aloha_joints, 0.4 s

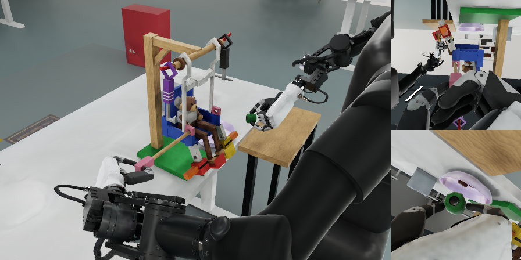R joints 29 -50 25 93 130 -33 -4, 379 -197 85, 86 18 -47, -41 79 -45, 32, tips -3 103 203, -6 158 209, -16 119 142, -33 121 143, -50 129 144. L joints -23 45 -53 -63 65 -30 -24, 432 266 176, -4 -99 -15, 100 -3 -3, 19, tips 40 112 198, 44 155 201, 41 120 137, 59 123 134, 77 131 132. Camera -9 727 686, 46 -70 -55, -83 -55 1
[-0.410, 0.781, -0.929, -1.095, 1.130, -0.518, -0.412, 0.19, 0.040, 0.112, 0.198, 0.044, 0.155, 0.201, 0.041, 0.120, 0.137, 0.059, 0.123, 0.134, 0.077, 0.131, 0.132, 0.514, -0.880, 0.444, 1.622, 2.267, -0.581, -0.077, 0.33, -0.003, 0.103, 0.203, -0.006, 0.158, 0.209, -0.016, 0.119, 0.142, -0.033, 0.121, 0.143, -0.050, 0.129, 0.144]

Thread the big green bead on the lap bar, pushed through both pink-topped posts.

[-0.406, 0.779, -0.930, -1.109, 1.125, -0.511, -0.399, 0.00, 0.040, 0.112, 0.198, 0.044, 0.154, 0.201, 0.041, 0.120, 0.137, 0.059, 0.123, 0.134, 0.077, 0.131, 0.132, 0.767, -0.795, 0.368, 1.765, 2.122, -0.708, 0.027, 0.00, -0.003, 0.103, 0.204, -0.006, 0.158, 0.209, -0.016, 0.119, 0.142, -0.033, 0.122, 0.143, -0.050, 0.129, 0.144]
